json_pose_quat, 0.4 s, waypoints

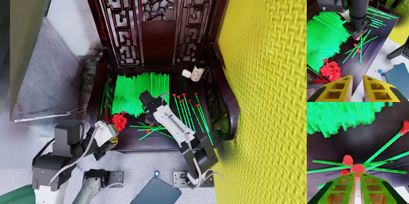R 284 -43 74, 0 1 -100, -26 -97 -1, 4. L 172 121 281, 39 -58 -71, -82 -57 2, 13. Camera 75 -45 906, 36 1 -93, -1 -100 -2
{"right": {"position": [0.284, -0.043, 0.074], "rotation": [0.004, -0.992, 0.129, -0.002], "gripper": 0.004}, "left": {"position": [0.172, 0.121, 0.281], "rotation": [0.184, 0.824, -0.423, 0.330], "gripper": 0.013}}

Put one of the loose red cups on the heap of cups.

{"right": {"position": [0.308, 0.052, 0.080], "rotation": [0.016, -0.935, 0.355, -0.004], "gripper": 0.000}}
